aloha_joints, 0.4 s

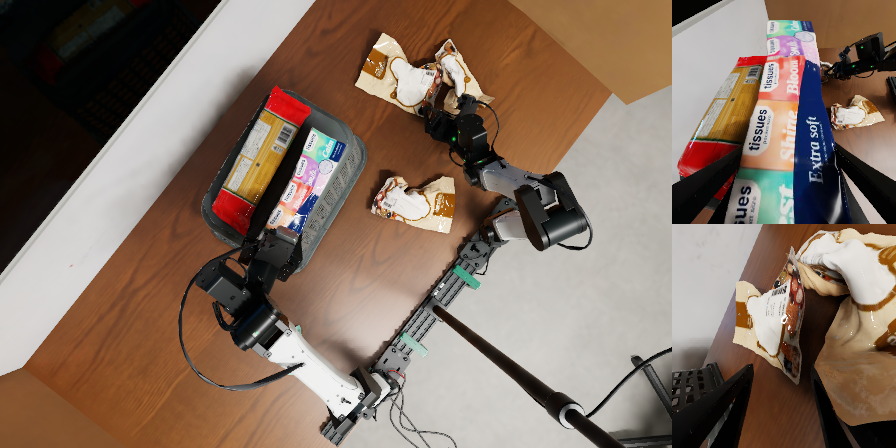R joints -27 87 20 34 -4 46, 322 -406 56, 76 -32 -56, -64 -44 -63, 55. L joints -8 112 125 -71 51 60, 420 70 346, 26 -80 -54, -97 -21 -15, 67. Camera 324 25 1275, 2 -3 -100, -79 -61 0
[-0.134, 1.954, 2.187, -1.240, 0.896, 1.047, 0.68, -0.472, 1.526, 0.345, 0.587, -0.073, 0.809, 0.56]

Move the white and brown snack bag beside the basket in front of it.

[-0.137, 1.915, 2.070, -1.174, 0.886, 1.054, 0.27, -0.472, 1.526, 0.345, 0.586, -0.073, 0.809, 0.55]
